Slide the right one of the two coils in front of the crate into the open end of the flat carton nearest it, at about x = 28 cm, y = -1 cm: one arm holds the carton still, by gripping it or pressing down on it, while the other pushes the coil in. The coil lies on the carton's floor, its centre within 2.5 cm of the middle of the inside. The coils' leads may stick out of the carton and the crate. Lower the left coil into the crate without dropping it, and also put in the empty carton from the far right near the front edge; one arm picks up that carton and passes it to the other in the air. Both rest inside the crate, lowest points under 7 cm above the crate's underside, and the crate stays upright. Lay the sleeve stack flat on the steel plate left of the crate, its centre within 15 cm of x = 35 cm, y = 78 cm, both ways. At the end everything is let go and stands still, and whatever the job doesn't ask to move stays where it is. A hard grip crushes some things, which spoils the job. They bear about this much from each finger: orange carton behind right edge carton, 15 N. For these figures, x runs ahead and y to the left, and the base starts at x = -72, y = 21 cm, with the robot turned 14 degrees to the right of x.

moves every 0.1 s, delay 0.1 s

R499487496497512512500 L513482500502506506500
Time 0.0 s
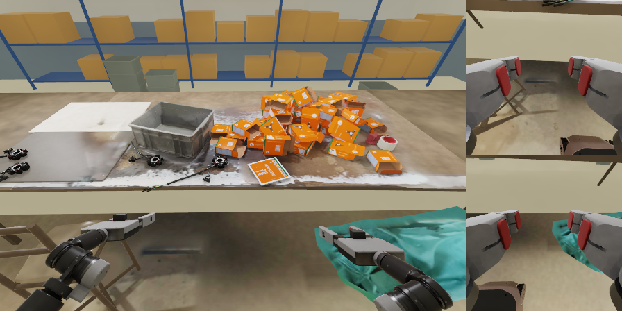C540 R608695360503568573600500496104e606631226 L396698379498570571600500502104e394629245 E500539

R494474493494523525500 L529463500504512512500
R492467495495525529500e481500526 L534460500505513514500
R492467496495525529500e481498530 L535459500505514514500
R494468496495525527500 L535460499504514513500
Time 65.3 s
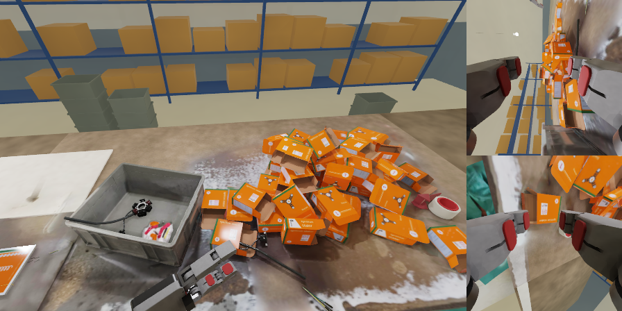C538 R711651327495589546491454588071e659559260 L497653320584501555500600500105e378624221 E500539

R499514502504503502495
R498514502505504500495
R501513503506505499496e498454502 Le505483508
R495511505506505498500e500446496 Le503487505
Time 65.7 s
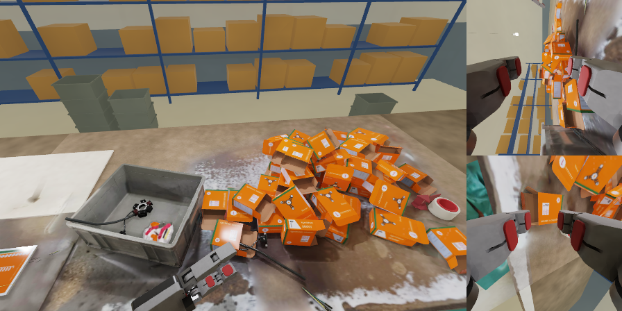C538 R712657329497585552495448585059e659557259 L497654320583501555499600500105e378623222 E500539

R492521499507507500494
R491525511512507501495 L499504500
R495531504511509501493 L499506500
R496531502511509501495 L500504500
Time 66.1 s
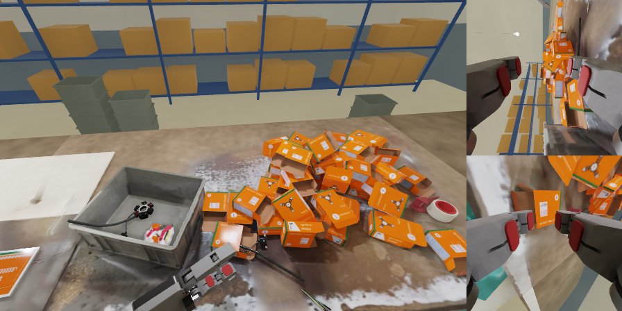C538 R712673333502577564501436577044e664555257 L500658318582501557499600500105e383625218 E500539

R497527505508506501500 L500502500
R499524505504504500500
R500519508
R499516509501501500500
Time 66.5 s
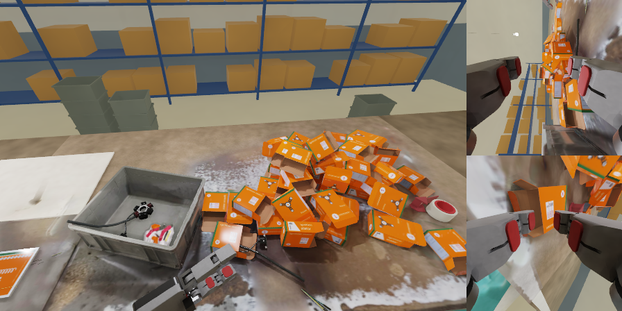C538 R712683335507572569506430571046e664565255 L500658318582501557499600500105e383625218 E500539

R498511512502500500500
R498509511502500500500
R499508512502500500500
R499507513502500500500
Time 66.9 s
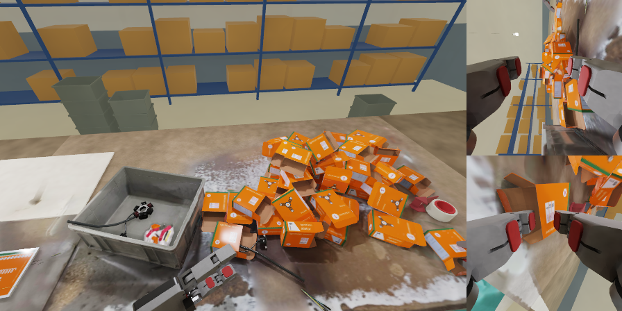C538 R712687341508569572506428569046e662572258 L500658318582501557499600500105e383625218 E500539

R499503508501500500495
R499500503500500500495
R500498503500500500493
R500497503500500500493
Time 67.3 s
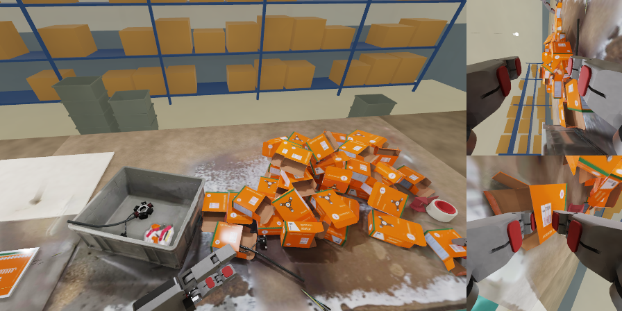C538 R711687344507568573507427568032e661575259 L500658318582501557499600500105e383625218 E500539

R500496503503500500493
R500493502505500499493
R501494500505500499493
R501493501506500500493
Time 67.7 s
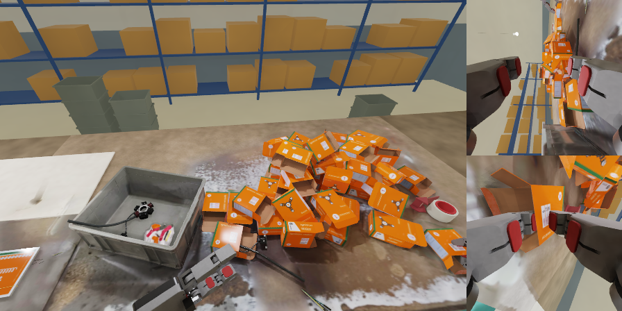C538 R711684346507563577506422563014e661576257 L500658318582501557499600500105e383625218 E500539

R501496499503500500496
R500497499
R501489500504500499506
R502481500507500499500
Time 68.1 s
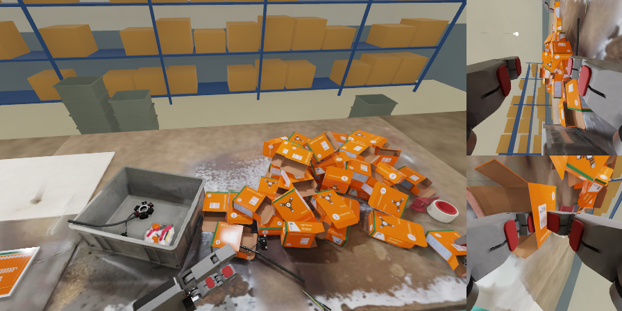C538 R711682346507559580505420559007e661577255 L500658318582501557499600500105e383625218 E500539

R503478498507501500500
R504476498507501499500
R504472498507501499500
R503469497506500500500
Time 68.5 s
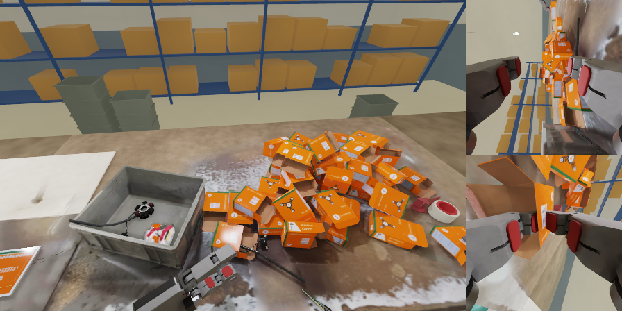C538 R712671345509550586505414550007e664574250 L500658318582501557499600500105e383625218 E500539

R504467497506500500500
R504467498506501499500
R502482498503501499500
R501496499
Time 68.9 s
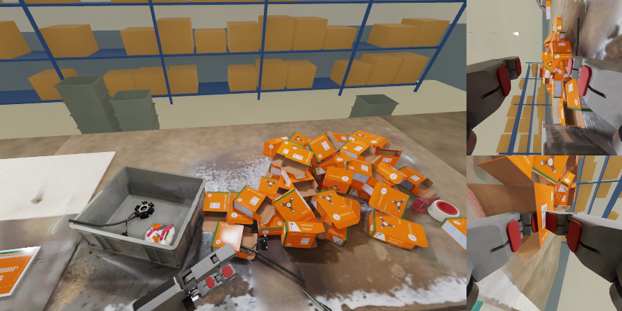C538 R713659344509544589504410544007e666568246 L500658318582501557499600500105e383625218 E500539

hold
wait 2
R477494500502496501500
R454489500504491501500
R449488500505490501500
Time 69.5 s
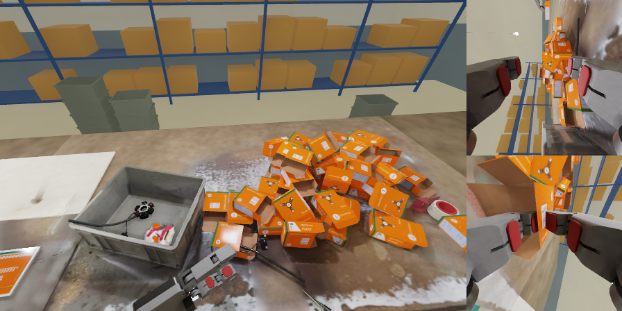C538 R702657344502541591502409541007e666565245 L500658318582501557499600500105e383625218 E500539

R450488500505491500500
R450489500504491500500
R451488500504491501500
R451489500504491501500
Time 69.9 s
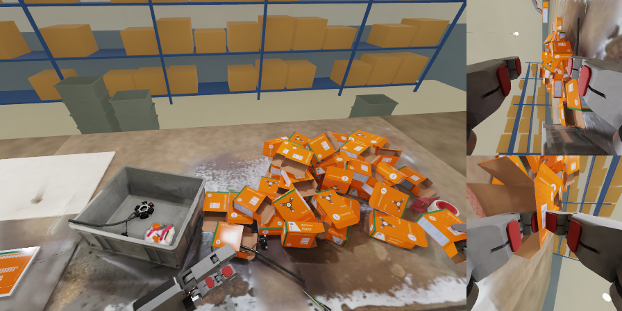C538 R680652344489534593497406534007e667562243 L500658318582501557499600500105e383625218 E500539

R450491499503491501500
R450491499503491501500
R449491500503491501500
R448492499503491501500
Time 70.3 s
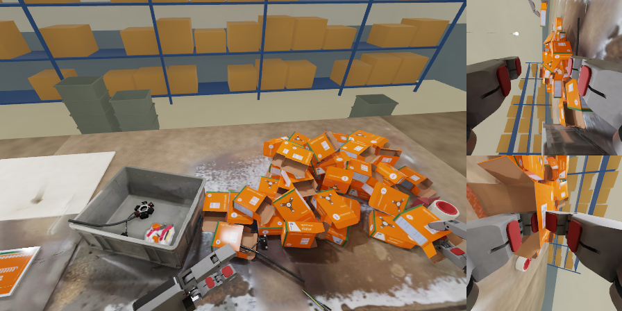C538 R657648344475530592493404529007e667560242 L500658318582501557499600500105e383625218 E500539

R448492499502490500500
R446494499501490500500
R446493500502490501500e499499508
R447495499502490501500e499500510
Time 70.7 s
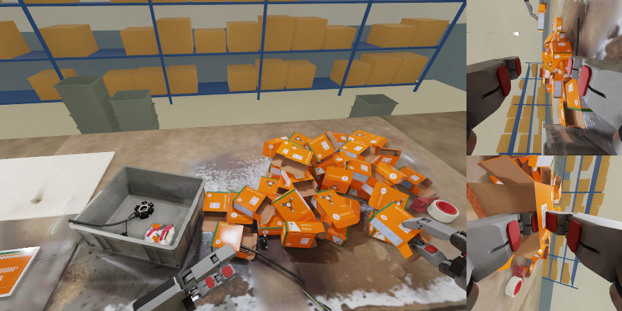C538 R634646342462528588489404525007e667559243 L500658318582501557499600500105e383625218 E500539

R446496499501490501500
R446496499500490501500
R447497499500490500500
R448498498500490499500
